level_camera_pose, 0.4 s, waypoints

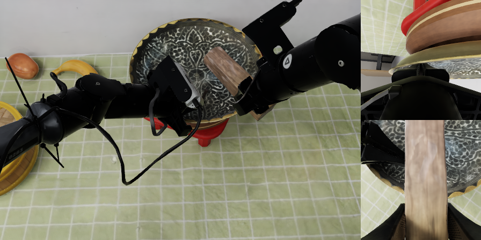R 112 440 319, -29 89 36, 77 -1 64, 36. L 28 525 359, 75 56 36, -43 1 90, 5. Camera 709, -1 86 52, 100 1 0
R528610330471589536577499564036 L507631340575556536457501590005

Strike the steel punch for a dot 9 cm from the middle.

R554626341480587545597511521000 L507628343574557535457500590000
